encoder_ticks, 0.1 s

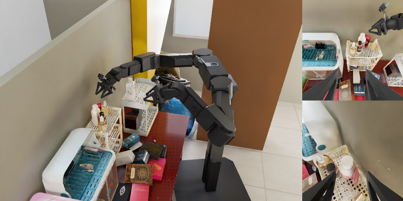R joints -86 8 78 -50 -79 -2 40, 708 40 519, 65 52 -56, 63 -78 1, 51. L joints 80 -73 -56 127 88 33 -51, 437 272 636, 85 -32 -42, -35 -94 0, 46. Camera 552 1504 1459, -9 -82 -56, -99 11 0
1069,2138,2937,1478,1153,2027,2503,51,2962,1222,1414,3488,3052,2421,1466,46

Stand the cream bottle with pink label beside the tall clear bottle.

1077,2120,2942,1512,1152,2040,2496,52,2961,1222,1414,3488,3052,2421,1466,47
